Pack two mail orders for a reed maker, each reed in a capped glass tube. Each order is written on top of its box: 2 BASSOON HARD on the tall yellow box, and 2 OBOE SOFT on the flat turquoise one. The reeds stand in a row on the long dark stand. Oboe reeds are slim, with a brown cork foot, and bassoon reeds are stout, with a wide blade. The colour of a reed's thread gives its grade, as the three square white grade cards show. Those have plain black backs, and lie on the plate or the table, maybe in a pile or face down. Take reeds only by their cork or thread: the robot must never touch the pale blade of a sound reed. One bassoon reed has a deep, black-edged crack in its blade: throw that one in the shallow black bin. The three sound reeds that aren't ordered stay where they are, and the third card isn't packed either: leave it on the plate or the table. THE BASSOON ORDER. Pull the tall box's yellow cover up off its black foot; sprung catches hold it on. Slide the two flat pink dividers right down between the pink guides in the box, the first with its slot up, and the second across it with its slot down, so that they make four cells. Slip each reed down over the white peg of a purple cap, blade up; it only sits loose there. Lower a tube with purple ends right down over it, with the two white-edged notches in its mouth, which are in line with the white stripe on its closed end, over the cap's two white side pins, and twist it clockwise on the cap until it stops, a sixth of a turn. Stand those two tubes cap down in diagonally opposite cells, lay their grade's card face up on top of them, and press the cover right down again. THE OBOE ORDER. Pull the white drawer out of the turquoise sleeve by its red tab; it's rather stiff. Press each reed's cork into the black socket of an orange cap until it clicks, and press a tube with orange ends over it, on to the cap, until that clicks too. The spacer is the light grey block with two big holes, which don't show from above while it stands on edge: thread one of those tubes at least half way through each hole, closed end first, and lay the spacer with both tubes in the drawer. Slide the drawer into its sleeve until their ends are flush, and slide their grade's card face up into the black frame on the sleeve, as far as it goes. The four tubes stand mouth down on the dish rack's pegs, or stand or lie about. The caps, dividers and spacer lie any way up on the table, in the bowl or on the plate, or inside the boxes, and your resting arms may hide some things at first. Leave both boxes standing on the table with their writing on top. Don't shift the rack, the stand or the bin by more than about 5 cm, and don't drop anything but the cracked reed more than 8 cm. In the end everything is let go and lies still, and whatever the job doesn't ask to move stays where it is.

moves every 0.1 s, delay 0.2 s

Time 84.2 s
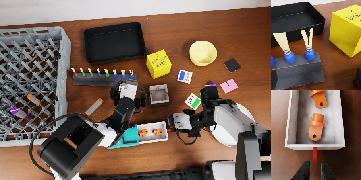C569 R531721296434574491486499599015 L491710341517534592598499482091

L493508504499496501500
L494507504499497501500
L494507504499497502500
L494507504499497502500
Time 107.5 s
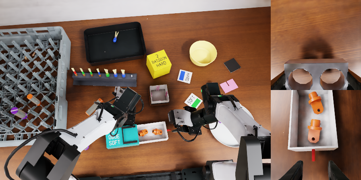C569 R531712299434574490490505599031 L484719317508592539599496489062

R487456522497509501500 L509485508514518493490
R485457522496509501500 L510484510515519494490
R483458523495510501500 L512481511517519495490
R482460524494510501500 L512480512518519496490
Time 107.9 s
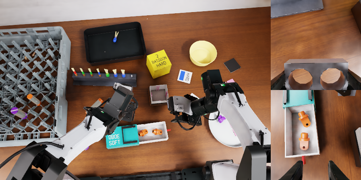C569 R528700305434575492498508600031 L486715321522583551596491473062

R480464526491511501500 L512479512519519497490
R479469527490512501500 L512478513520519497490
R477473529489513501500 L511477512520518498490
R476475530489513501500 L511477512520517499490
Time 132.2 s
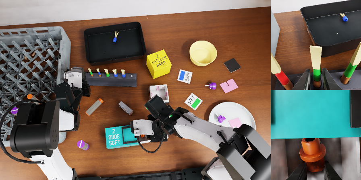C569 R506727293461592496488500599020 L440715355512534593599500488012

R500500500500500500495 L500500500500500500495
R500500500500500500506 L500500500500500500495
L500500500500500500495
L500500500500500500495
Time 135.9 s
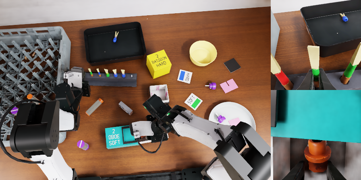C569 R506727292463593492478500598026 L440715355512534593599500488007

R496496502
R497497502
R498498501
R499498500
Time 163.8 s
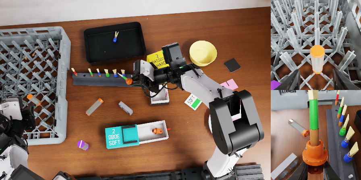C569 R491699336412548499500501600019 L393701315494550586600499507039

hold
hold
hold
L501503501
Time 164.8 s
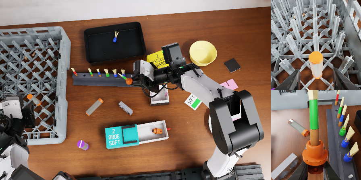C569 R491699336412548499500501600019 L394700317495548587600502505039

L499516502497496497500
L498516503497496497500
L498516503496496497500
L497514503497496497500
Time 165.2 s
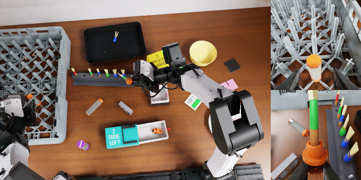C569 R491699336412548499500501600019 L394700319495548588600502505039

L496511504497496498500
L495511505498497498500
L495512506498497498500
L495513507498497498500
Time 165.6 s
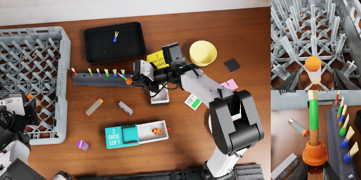C569 R491699336412548499500501600019 L394702321495548587600501505039

L497513507497496498500
L496513507497496498500
L495512507497496498500
L495513506497496498500
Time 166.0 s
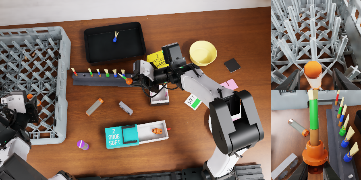C569 R491699336412548499500501600019 L394703323496548587600501504039

L496512505498496498500
L496511503498496498500
L496510500497496498500
L496510499497496498500
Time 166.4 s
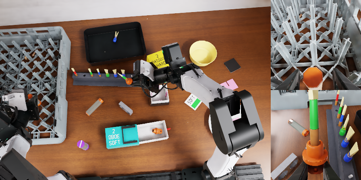C569 R491699336412548499500501600019 L394704325495548588600501505039

L496509500497497498500
L497509500497497498500
L497507499498497499500
L498505499
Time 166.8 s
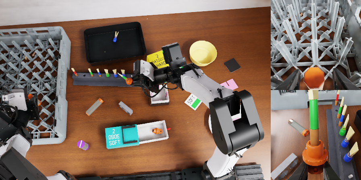C569 R491699336412548499500501600019 L393705325495549587600500506039

L499504499
L501503499
L501502499
L501502499
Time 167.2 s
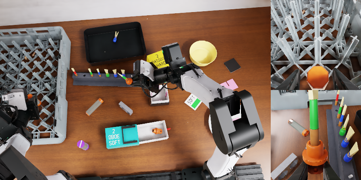C569 R491699336412548499500501600019 L392706325493550586600500508039

L501502499
L502502499
L502502499
L502502499
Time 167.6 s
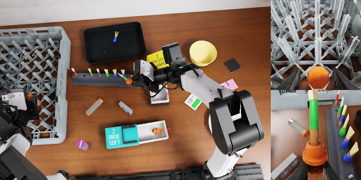C569 R491699336412548499500501600019 L392706325493550586600500508039

L502502498
L502502498
L502502498
L501501499
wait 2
L501500500500501500461
L500500500500501500461
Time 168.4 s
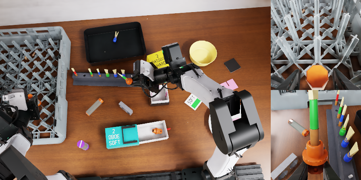C569 R491699336412548499500501600019 L393707325493550586600500508039

L500500500500501500480
L500500500500500500480
L501500500500501500480
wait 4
R506495493500500499500 L501494500
R513491486501500497500 L500488500501500500490
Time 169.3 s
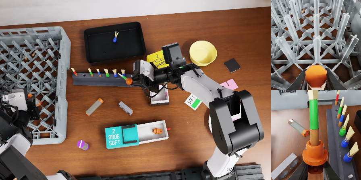C569 R491699336412548499500501600019 L393707325493550586600500508021

R512491487502500498500 L499484500
R508494491504499499500 L499480501
R505503493 L499479502
R504508493 L498477503503500501490
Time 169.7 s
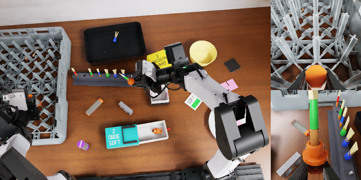C569 R493694335412548500500499600019 L394706324494552585600500507021

R504508493 L498476503503500501490
R504508493 L498475503504500502490
R504505495 L498474503504499502490
R502502498 L498473503504499501490
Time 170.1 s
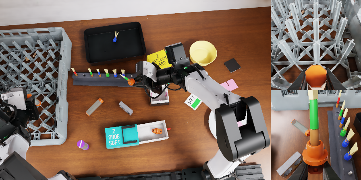C569 R494696334413549499499500600019 L394703324494552585600500507021

L497471503503499501490
L497470503503499501490
L497468504504499501490
L497466504504499501490
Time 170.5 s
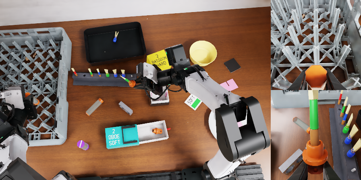C569 R494696333413550499499500600019 L394698324494553585600500507021

L497465504504499501490
L498464504504499502490
L498463504505499502490
L497463503505499502490
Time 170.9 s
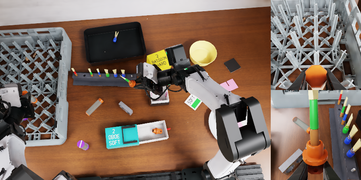C569 R494696333413550500499499600019 L394693324494553584600499507021

L496460503505499502490
L497456503505499502490
L507452510508503500490
L515448517511506499490
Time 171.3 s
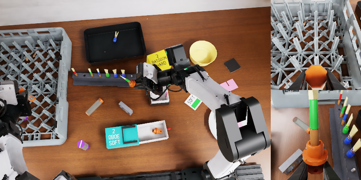C569 R494696333413550500499499600019 L394687324495554584600499507021

L524452522512508497490
L532456523512510495490
L534459523512511494490
L522464517511507496490
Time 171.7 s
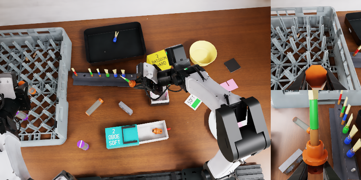C569 R494696333413550500499499600019 L401678329504548588600495499021

L524465516510507495490
L530466516510509494490
L535464518510511493490
L538464516510512492490
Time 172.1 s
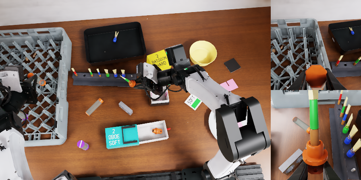C569 R494696333413550500499499600019 L410673334516542590599489488021

L539465514510513492490
L540467512509513491490
L541468509508514491490
L543469507506515490490
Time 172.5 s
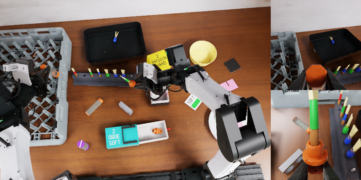C569 R494696333413550500499499600019 L423667339531533589595484473021

L542470506506515491490
L542471504506515491490
L543474502505515491490
L542476500504515491490
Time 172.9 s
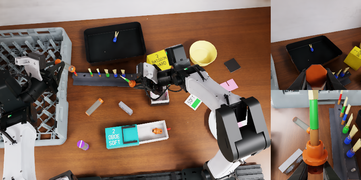C569 R494696333413550500499499600019 L437662340549525584587478456021

L542478498502515491490
L543480496501516491490
L541480495502515491490
L537482495502513492490
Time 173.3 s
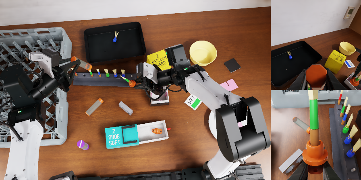C569 R494696333413550500499499600019 L452658339564519574576472441021

L532487495500511493490
L526494496498509495490
L521496497499507496490
L513494498500504497490
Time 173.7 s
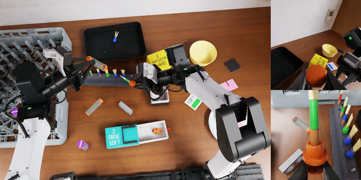C569 R494696333413550500499499600019 L463656338575514565565468431021

L509498499500502497490
L507502501
L507507501
L506510501497500499490
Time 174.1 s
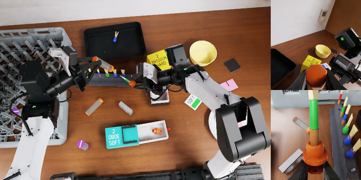C569 R494696333413550500499500600019 L467654337578511562562469428021

L505509502
L505508502
L504508503
L501506503499497499490
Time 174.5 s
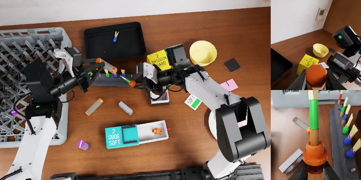C569 R494696333413550500499500600019 L469657337580512559560467427021

L499504504499497499490
L499503504498497499490
L499502504499497500490
L499501504499497500490
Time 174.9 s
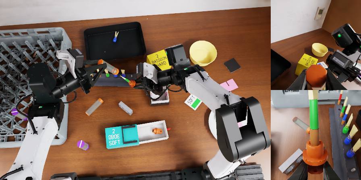C569 R494696333413550500499500600019 L470658337580511559559467426021

L498501504499497500490
L498501503
L499501502
hold
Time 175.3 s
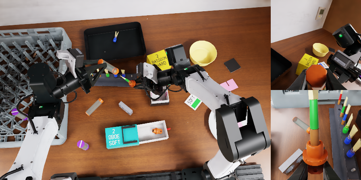C569 R494696333413550500499500600019 L470658337579512560560467428021

hold
hold
hold
hold
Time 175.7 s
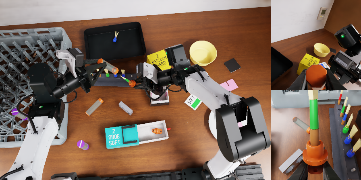C569 R494696333413550500499499600019 L470659338578512561561466429021

R498501503
R497502506501500499500
R496502509
R496503509
R495503512501500498500
R494504514
R493504516501499497500
R494505513501499497500
R494504511502499498500
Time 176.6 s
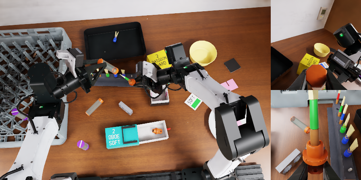C569 R494697335414551500500500600019 L470659338578512561561466429021

R494503508
R495503506
R494503506
R494503506
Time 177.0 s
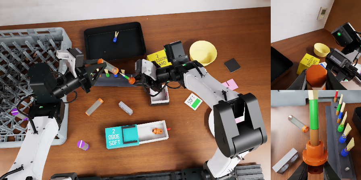C569 R494697336415552500500500600019 L470659338578512561561466429021

R495503504
R497502502
hold
hold
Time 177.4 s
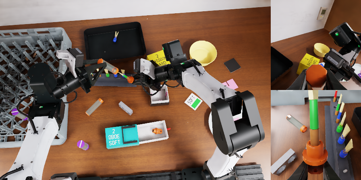C569 R493698338415553500499499600019 L470659338578512561561466429021

hold
hold
L501501500
L502502500
L502503500
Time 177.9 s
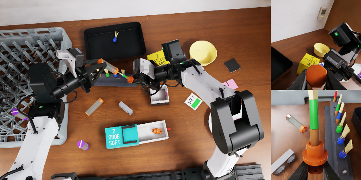C569 R493698338415553500499498600019 L470659338578512561561466428021

L502503501
L502503501
L502504502
L501504502
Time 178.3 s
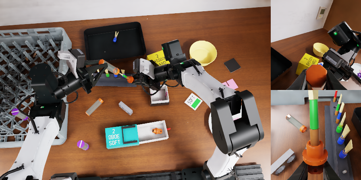C569 R493698338415553500499498600019 L471659337579512560560467428021

L500504502
L499503502
L498502503
L498501503
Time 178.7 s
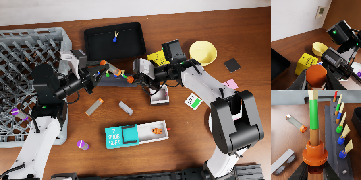C569 R493698338415553500499498600019 L472660337579512560560466427021

L498501503
L498500502
L498500502
L499500502
hold
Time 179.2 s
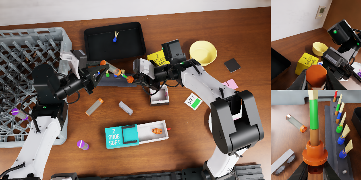C569 R493698338415553500499498600019 L472661337579512560560466428021

hold
hold
hold
hold
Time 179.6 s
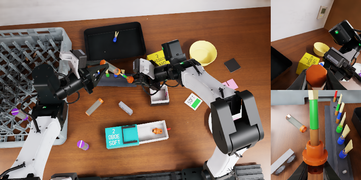C569 R493698338415553500499498600019 L471661338578512561561466428021

L501502500
L502504500
L502506500
L502507501
L502507501
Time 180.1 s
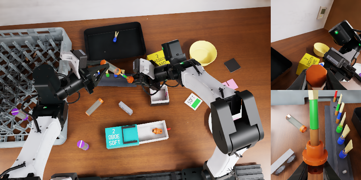C569 R493698338415553500499498600019 L472661338578512561561467428021

L503507501
L503508500
L503508500
L503508500
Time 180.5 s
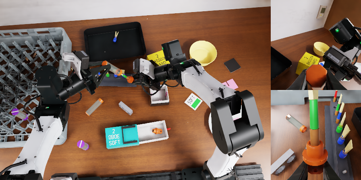C569 R493698338415553500499498600019 L473663338578512561561467428021

L504508501
L504509501
L503509501
L503509501
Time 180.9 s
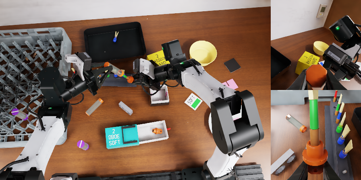C569 R493698338415553500499498600019 L474665338579512561561467428021

L503508500
L503508500
L503508500
L504509501
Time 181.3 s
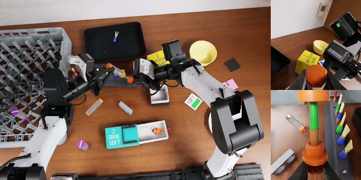C569 R493698338415553500499498600019 L476668338579512561561467428021

L504508501
L503509501
L503509501
L503508500
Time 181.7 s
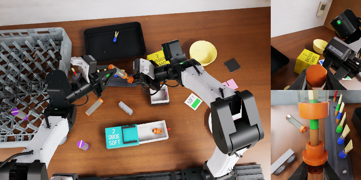C569 R493698338415553500499498600019 L477670338579512561561467428021

L503507500
L502506501
L501504501
L500504500
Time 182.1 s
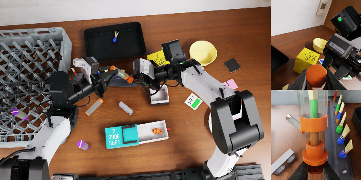C569 R493698338415553500499498600019 L478672338579512561561467428021

hold
hold
hold
hold
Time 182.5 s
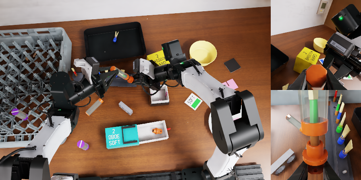C569 R493698338415553500499498600019 L478673338578512561561467428021

L501501500
L502502500
L502503500
L502505500
L502505500
L503505500
L502503501
